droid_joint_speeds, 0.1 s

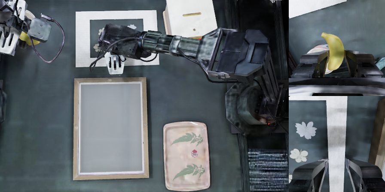R joints -20 36 -13 1 66 158, 162 8 13, -1 0 -100, -100 -4 1, 30. L joints 43 -11 34 0 64 54, 195 265 125, 3 -3 -100, -98 21 -3, 28. Camera -79 -55 810, 14 -4 -99, -1 -100 4

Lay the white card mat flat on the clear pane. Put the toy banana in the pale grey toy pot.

[-0.01, 0.00, -0.01, 0.00, 0.00, -0.01, 0.59, 0.56, 0.05, -0.04, -0.02, -0.03, 0.21, 0.63]
